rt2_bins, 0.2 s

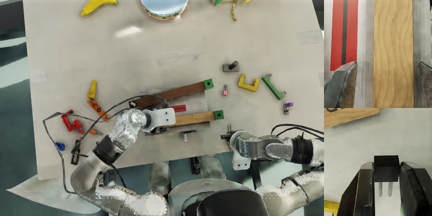R 179 -135 85, 21 -2 -98, 2 100 -2, 17. L 246 83 97, 2 -56 -83, -100 -3 0, 45. Camera 176 101 833, 16 -2 -99, -10 -99 0

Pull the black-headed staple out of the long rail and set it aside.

0 125 107 124 127 129 121 255 136 130 135 125 126 133 110
